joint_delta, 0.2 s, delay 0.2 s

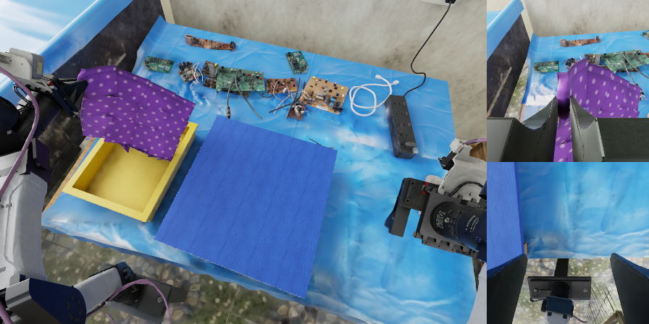R joints -11 86 111 -87 -6 -10, 279 -313 319, 48 1 -88, 0 -100 -1, 87. L joints 40 73 68 6 39 5, 374 447 389, 100 2 1, 2 -99 -10, 12. Camera 67 -34 814, 45 14 -88, 29 -96 0

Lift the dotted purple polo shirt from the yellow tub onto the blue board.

L585480530621687445488
